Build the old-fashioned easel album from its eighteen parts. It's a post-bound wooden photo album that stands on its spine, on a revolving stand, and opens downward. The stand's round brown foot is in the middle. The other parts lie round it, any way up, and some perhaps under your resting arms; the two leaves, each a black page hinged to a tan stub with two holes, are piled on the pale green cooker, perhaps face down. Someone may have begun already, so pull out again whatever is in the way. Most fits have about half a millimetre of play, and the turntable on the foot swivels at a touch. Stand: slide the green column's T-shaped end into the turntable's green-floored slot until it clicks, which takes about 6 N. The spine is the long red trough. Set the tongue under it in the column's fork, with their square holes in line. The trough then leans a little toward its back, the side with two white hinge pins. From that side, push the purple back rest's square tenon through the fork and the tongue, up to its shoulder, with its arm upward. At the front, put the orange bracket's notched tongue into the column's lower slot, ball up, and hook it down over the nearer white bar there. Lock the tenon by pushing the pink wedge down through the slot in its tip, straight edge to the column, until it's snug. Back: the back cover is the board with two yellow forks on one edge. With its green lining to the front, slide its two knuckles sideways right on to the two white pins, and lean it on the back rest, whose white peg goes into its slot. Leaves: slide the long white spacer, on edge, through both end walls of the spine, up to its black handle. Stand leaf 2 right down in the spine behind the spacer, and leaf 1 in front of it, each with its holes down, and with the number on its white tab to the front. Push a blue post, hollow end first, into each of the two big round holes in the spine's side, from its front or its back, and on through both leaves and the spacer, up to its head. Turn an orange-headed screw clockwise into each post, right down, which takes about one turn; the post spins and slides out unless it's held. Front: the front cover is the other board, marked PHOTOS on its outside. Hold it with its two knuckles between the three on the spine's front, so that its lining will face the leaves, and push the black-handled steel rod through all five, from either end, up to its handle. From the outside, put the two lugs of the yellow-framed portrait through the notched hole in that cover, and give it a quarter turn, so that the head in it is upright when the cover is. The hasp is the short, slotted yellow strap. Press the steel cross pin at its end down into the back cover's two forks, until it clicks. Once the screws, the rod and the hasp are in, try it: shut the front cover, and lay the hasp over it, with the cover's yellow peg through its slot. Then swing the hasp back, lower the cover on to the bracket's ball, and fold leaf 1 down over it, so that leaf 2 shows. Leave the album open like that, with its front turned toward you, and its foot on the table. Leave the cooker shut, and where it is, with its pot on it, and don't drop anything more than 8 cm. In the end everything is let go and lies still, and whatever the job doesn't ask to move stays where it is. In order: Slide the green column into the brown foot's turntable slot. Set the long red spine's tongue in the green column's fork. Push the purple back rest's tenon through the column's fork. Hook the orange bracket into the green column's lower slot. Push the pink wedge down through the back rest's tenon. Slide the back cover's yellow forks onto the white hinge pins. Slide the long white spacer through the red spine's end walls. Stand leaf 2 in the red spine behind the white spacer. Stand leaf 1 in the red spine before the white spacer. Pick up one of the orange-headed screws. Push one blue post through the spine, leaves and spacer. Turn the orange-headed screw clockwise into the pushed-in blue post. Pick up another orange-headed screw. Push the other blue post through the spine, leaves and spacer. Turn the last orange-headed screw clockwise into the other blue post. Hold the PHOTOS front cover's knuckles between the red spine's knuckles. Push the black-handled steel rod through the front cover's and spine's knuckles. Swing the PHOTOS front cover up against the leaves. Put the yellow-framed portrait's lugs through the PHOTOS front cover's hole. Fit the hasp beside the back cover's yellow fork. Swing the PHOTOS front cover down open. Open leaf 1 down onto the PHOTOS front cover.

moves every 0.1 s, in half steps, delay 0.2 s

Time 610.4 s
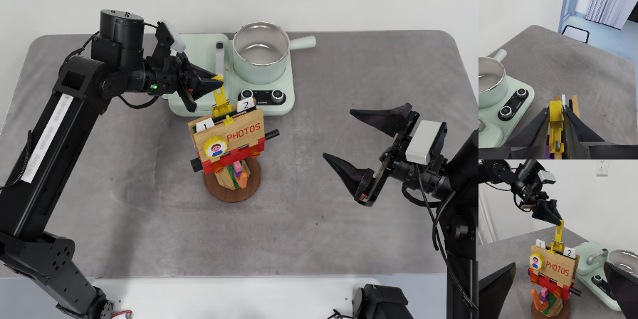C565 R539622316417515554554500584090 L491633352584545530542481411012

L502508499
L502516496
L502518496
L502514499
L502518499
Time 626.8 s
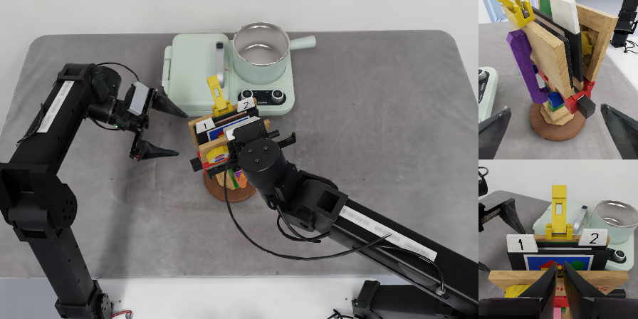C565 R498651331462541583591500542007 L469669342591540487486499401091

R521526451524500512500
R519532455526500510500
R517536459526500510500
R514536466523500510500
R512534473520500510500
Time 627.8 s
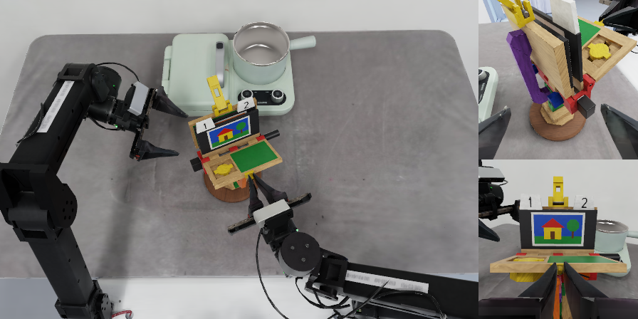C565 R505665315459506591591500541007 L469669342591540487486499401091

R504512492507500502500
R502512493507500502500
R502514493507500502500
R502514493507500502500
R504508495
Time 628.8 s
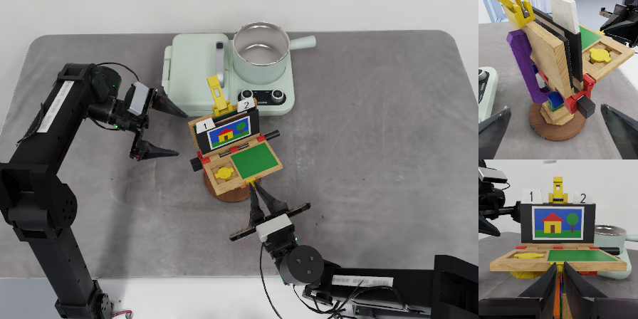C565 R506669313459497591591500541007 L469669342591540487486499401091

hold
hold
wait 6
R500502500500500500520
R500502500500500500520
R497500500500500500512
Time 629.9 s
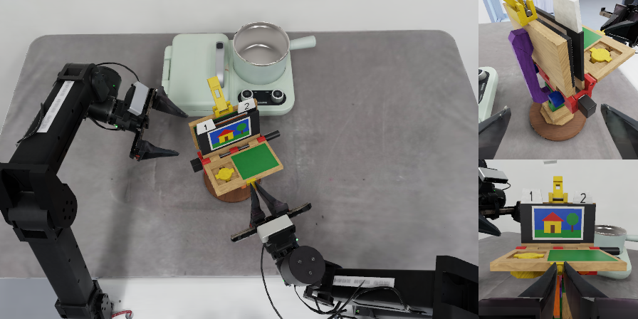C565 R506669313459497591591499541015 L469669342591540487486499401091

hold
hold
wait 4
R510498480500500500505
R518496458498500501505
R525506448498500497500
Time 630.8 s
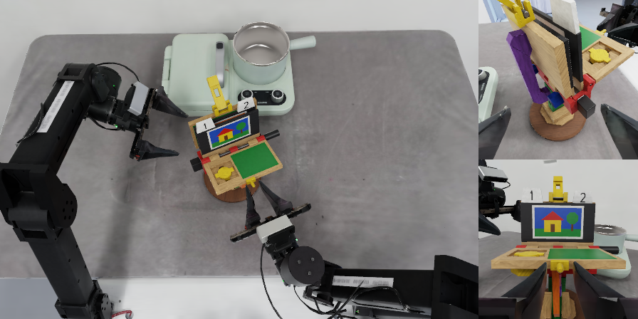C565 R506669312459497591591500541029 L469669342591540487486499401091

R524516446495502494500
R504540482493502490500
R487560520490502487500
R477568533487500490500
R480542520490498497500
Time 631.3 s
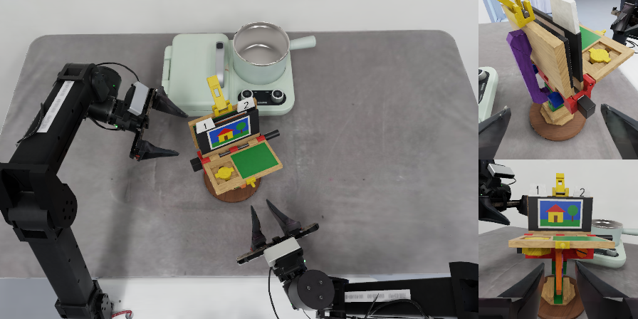C565 R508675305460503591591496540031 L469669342591540487486499401091

R485542519489498499500
R490550526488500497500
R490554526486500495500
R491532515492498499500
R496526511493498500500
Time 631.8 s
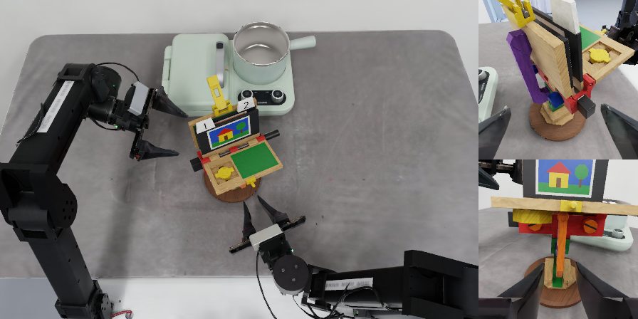C565 R505687311461514591591494540031 L469669342591540487486499401091

R499528511491500502500
R499528511490502500500
R497524510493500500500
R499522508494500499500
R500516507
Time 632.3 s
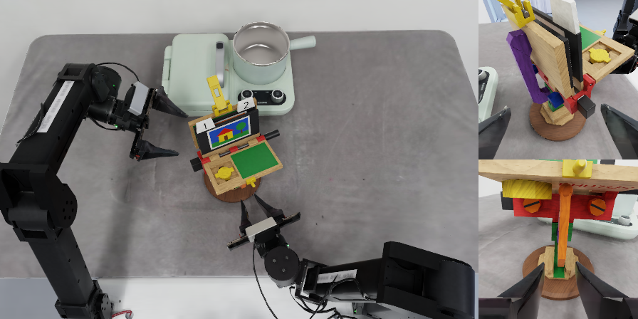C565 R504694313461520590591496541031 L469669342591540487486499401091

R500514507496500501500
R499514506496500501500
R501516504494502499500
R501514504
R502508503
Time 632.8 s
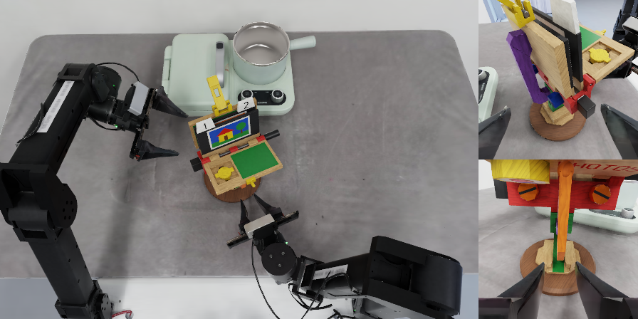C565 R504697315461523589591496541031 L469669342591540487486499401091

R503504500
hold
hold
hold
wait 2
R495506516
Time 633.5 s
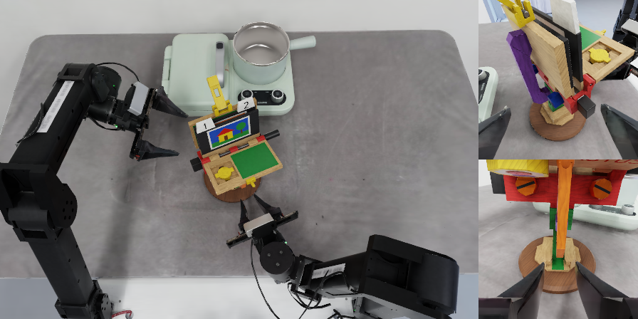C565 R504698315462524589591496540031 L469669342591540487486499401091

R489510531
R488504524
R486500521
R487502523503498500500
R488504524
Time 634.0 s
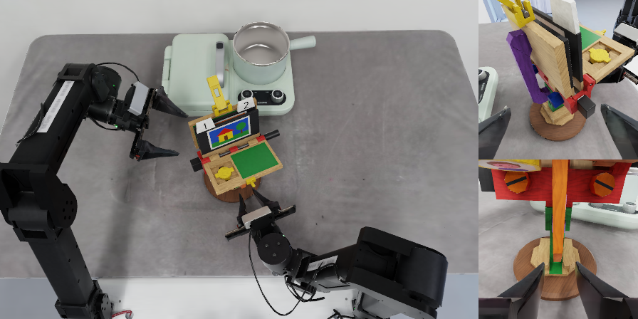C565 R503699320462524589592497540031 L469669342591540487486499401091

R489502519
R493500513
R494500512
R493502513
R491502515
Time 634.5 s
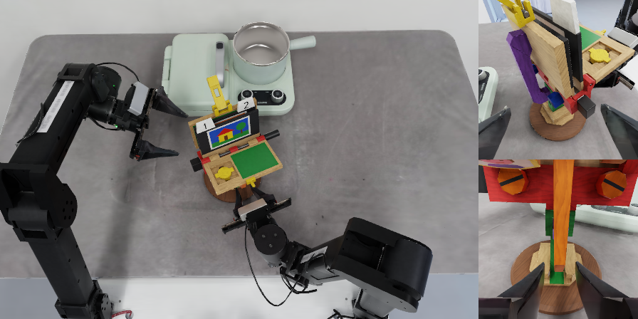C565 R501701324462524589592497540031 L469669342591540487486499401091

R491502512
R493500508
R497498502
hold
hold
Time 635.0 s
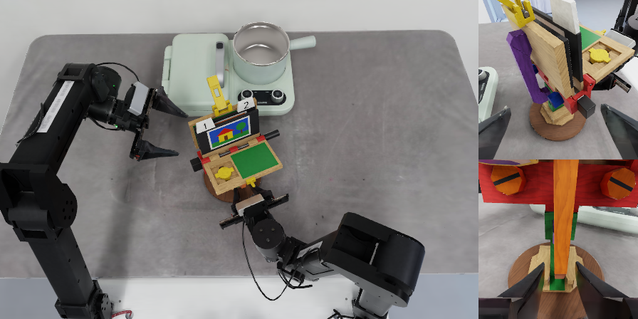C565 R500701326462524589592497540031 L469669342591540487486499401091

R498498501503498500469
R498498501503498500469
R500500500500500500483
R500502500500500500491
R500502500500500500491
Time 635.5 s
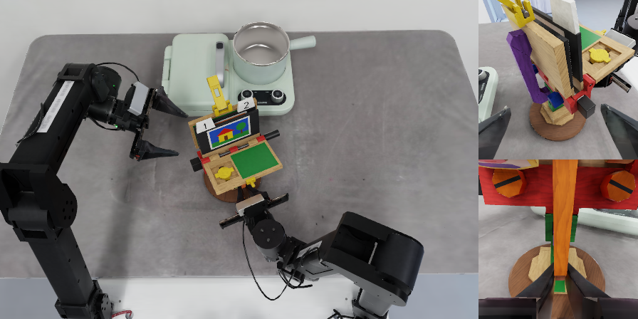C565 R500701326461523589591497541010 L469669342591540487486499401091

R500502500500500500491
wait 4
R493502498500516500491
R486502495498532501491
R482502496498544501491
R482502496498550501491
